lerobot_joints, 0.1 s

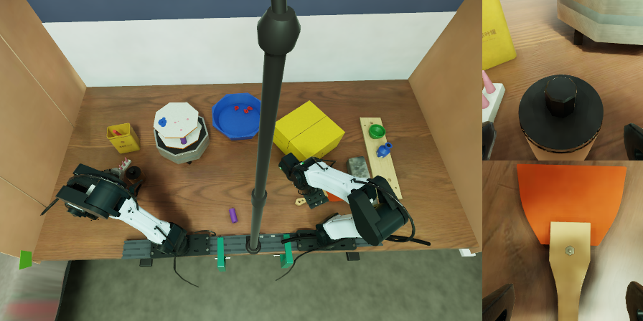R joints 32 76 34 -56 26 106, 167 -239 50, 14 -41 -90, -96 -29 -2, 73. L joints 66 114 54 -37 67 98, 250 455 57, 82 -38 -42, -43 -90 -2, 87. Camera -189 46 992, 47 -1 -88, -4 -100 0
{"right_j1.pos": 32.1, "right_j2.pos": 76.1, "right_j3.pos": 34.4, "right_j4.pos": -55.6, "right_j5.pos": 26.4, "right_j6.pos": 105.6, "right_grip.pos": 73, "left_j1.pos": 66.1, "left_j2.pos": 114.2, "left_j3.pos": 54.1, "left_j4.pos": -36.9, "left_j5.pos": 66.5, "left_j6.pos": 98.2, "left_grip.pos": 88}

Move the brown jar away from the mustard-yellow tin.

{"right_j1.pos": 32.1, "right_j2.pos": 76.1, "right_j3.pos": 34.4, "right_j4.pos": -55.6, "right_j5.pos": 26.4, "right_j6.pos": 105.6, "right_grip.pos": 74, "left_j1.pos": 64.6, "left_j2.pos": 115.5, "left_j3.pos": 52.2, "left_j4.pos": -30.5, "left_j5.pos": 67.3, "left_j6.pos": 93.2, "left_grip.pos": 89}
